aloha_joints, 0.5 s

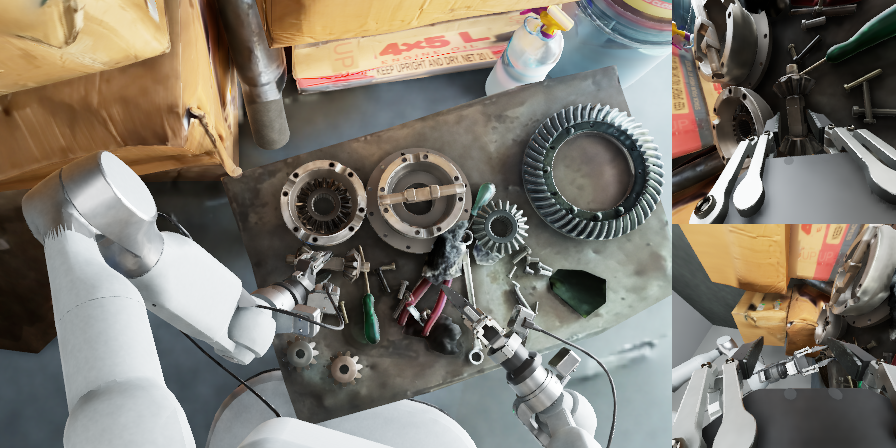R joints -70 63 -3 54 78 -18 -73, 308 -72 180, 49 86 12, 17 3 -98, 87. L joints 4 -56 116 -95 -46 12 -45, 309 138 52, 52 -27 -81, -85 -15 -50, 37. Camera 178 85 1399, 15 4 -99, 27 -96 0
[0.065, -0.978, 2.031, -1.651, -0.795, 0.210, -0.780, 0.37, -1.220, 1.096, -0.045, 0.935, 1.361, -0.306, -1.273, 0.87]

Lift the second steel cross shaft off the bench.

[0.109, -0.985, 1.995, -1.583, -0.776, 0.199, -0.749, 0.00, -1.220, 1.096, -0.045, 0.935, 1.361, -0.306, -1.273, 0.88]
